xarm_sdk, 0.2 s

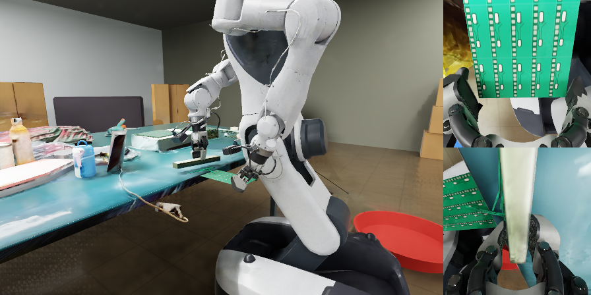R 177 178 43, -13 11 -99, 92 -36 -16, 28. L -51 223 -15, 42 -6 -90, -12 -99 0, 112. Camera -419 1024 316, 49 -84 -21, -86 -50 0
right.set_servo_cartesian([176.8, 177.6, 42.9, -170.7, -3.1, 68.2])
right.set_gripper_position(199)
left.set_servo_cartesian([-50.5, 223.4, -15.3, 179.9, -25.2, -7.1])
left.set_gripper_position(787)

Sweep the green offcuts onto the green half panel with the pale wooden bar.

right.set_servo_cartesian([177.6, 157.3, 44.1, -170.1, -3.0, 51.2])
right.set_gripper_position(96)
left.set_servo_cartesian([-55.4, 230.2, -15.1, 179.6, -25.2, -7.0])
left.set_gripper_position(621)
